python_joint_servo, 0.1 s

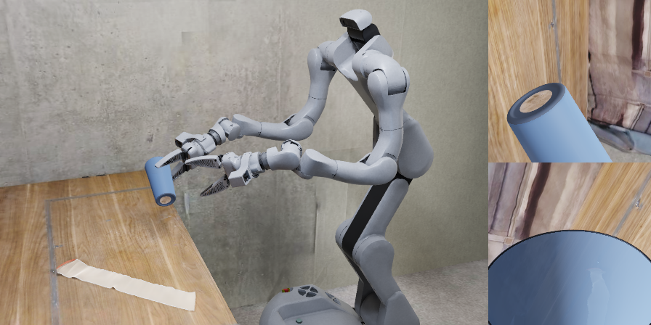R joints -43 -3 -3 -98 81 -31 -26, 723 -57 215, 85 41 -33, -14 -43 -89, 93. L joints 57 4 -6 -115 -117 26 46, 629 88 246, 80 -50 -32, 37 0 93, 119. Base. Camera 987 1728 912, -29 -89 -34, -95 31 0
right.servo_j([-0.759, -0.050, -0.047, -1.703, 1.405, -0.544, -0.449])
right.gripper.move(0.093)
left.servo_j([0.990, 0.074, -0.104, -2.005, -2.050, 0.452, 0.802])
left.gripper.move(0.119)
base.move(0.000, 0.000, 0.000)

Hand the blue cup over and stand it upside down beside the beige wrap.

right.servo_j([-0.754, -0.040, -0.034, -1.677, 1.571, -0.507, -0.504])
right.gripper.move(0.087)
